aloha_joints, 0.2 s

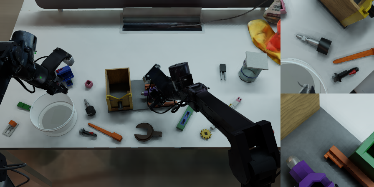R joints 23 121 90 -16 -18 -21, 482 -22 57, 42 54 -72, 80 -61 1, 28. L joints 3 106 105 -75 22 34, 398 266 183, 21 -36 -91, -56 -81 19, 0. Camera -4 -5 852, 51 4 -86, 6 -100 0
[0.057, 1.855, 1.837, -1.315, 0.379, 0.595, 0.00, 0.406, 2.116, 1.567, -0.280, -0.315, -0.370, 0.32]

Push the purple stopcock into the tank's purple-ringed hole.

[-0.049, 1.957, 1.959, -1.317, 0.264, 0.462, 0.00, 0.436, 2.140, 1.585, -0.265, -0.310, -0.356, 0.00]
